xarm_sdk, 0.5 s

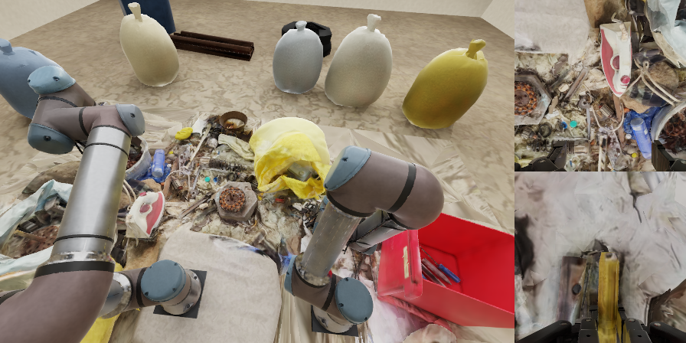R 355 -267 28, 6 3 -100, -39 92 0, 22. L 375 505 497, 25 -2 -97, 7 100 0, 88. Camera -117 4 1051, 62 4 -78, 9 -100 2
right.set_servo_cartesian([355.5, -267.3, 28.2, 179.9, 4.0, -156.8])
right.set_gripper_position(211)
left.set_servo_cartesian([374.8, 505.3, 497.2, 180.0, 14.6, 176.2])
left.set_gripper_position(850)

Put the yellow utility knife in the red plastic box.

right.set_servo_cartesian([335.1, -285.7, 182.7, 179.8, 4.0, -156.7])
right.set_gripper_position(0)
left.set_servo_cartesian([374.9, 505.5, 497.1, 180.0, 14.7, 176.2])
